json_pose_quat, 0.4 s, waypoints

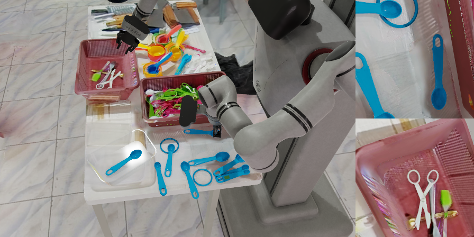R 462 -425 158, 43 -18 -88, 79 -40 47, 31. L 171 -1 92, -23 -35 -91, -30 -86 41, 21. Camera 446 683 963, -12 -65 -75, -98 18 1
{"right": {"position": [0.462, -0.425, 0.158], "rotation": [0.196, 0.823, 0.513, 0.141], "gripper": 0.031}, "left": {"position": [0.171, -0.001, 0.092], "rotation": [0.198, 0.961, -0.174, -0.086], "gripper": 0.021}}

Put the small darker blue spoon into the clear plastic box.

{"right": {"rotation": [0.197, 0.824, 0.513, 0.140], "gripper": 0.030}, "left": {"position": [0.170, -0.035, 0.020], "rotation": [0.201, 0.963, -0.169, -0.055], "gripper": 0.020}}
